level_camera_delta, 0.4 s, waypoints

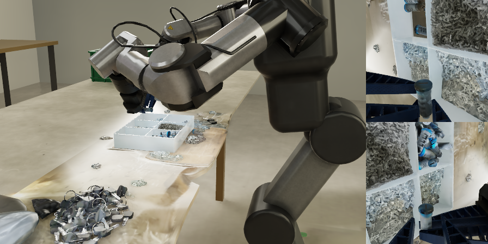R -108 300 1256, -20 68 -70, -19 -73 -65, 27. L -125 309 1245, 20 68 70, -18 73 -66, 11. Camera 401, 0 27 96, 100 0 0

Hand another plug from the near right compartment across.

R526497526513542478490 L481505414472500508489
